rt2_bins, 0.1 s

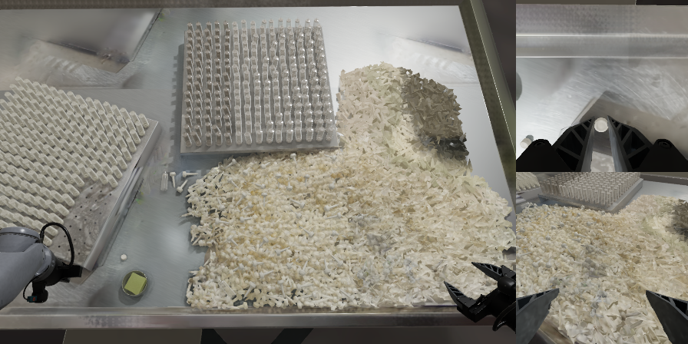R 252 -491 205, 69 43 -59, 50 -86 -4, 82. L 281 446 75, 1 0 -100, 1 100 0, 12. Camera 66 -44 1157, 42 0 -91, 0 -100 -1

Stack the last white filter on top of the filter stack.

0 128 128 128 128 128 128 1 136 112 129 128 128 142 234
